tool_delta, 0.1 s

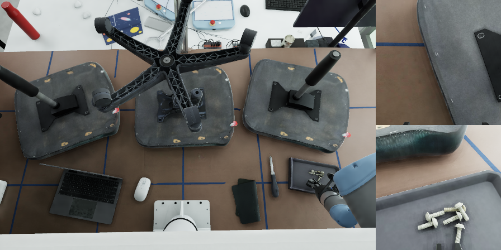R 618 1109 81, 22 87 44, 89 0 -46, 20. L -889 926 356, 3 100 -5, 100 -3 1, 87. Camera 1131, 0 95 32, 100 0 0

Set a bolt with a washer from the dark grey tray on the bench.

R501500497500500500499
